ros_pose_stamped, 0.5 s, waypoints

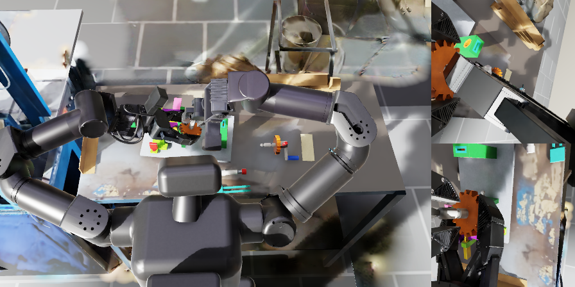R 357 -7 299, 34 34 -88, -9 94 33, 34. L 355 -9 256, 22 -79 -57, -95 -32 7, 74. Camera -323 -65 1276, 52 -1 -85, -2 -100 0
right_pose: {position: {x: 0.3569, y: -0.0066, z: 0.2990}, orientation: {x: -0.015, y: 0.969, z: 0.170, w: 0.177}}
right_gripper: {position: 0.0342}
left_pose: {position: {x: 0.3549, y: -0.0087, z: 0.2564}, orientation: {x: 0.729, y: -0.504, z: 0.356, w: 0.296}}
left_gripper: {position: 0.0743}

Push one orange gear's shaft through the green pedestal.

right_pose: {position: {x: 0.3830, y: -0.0268, z: 0.3595}, orientation: {x: 0.008, y: 0.967, z: 0.200, w: 0.160}}
right_gripper: {position: 0.0356}
left_gripper: {position: 0.0600}
